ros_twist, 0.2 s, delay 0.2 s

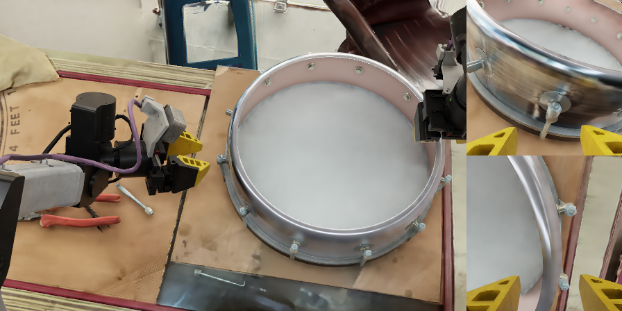R 442 -255 145, 13 1 -99, 7 -100 0, 44. L 393 120 93, 32 -89 -33, -87 -41 27, 45. Camera -34 -10 888, 48 8 -87, 12 -99 -3

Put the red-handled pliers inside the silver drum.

right_twist: {linear: {x: -0.130, y: 0.053, z: 0.074}, angular: {x: 0.13, y: -0.54, z: 0.33}}
right_gripper: {position: 0.043}
left_twist: {linear: {x: -0.028, y: 0.057, z: 0.019}, angular: {x: 0.17, y: 0.88, z: 0.74}}
left_gripper: {position: 0.062}
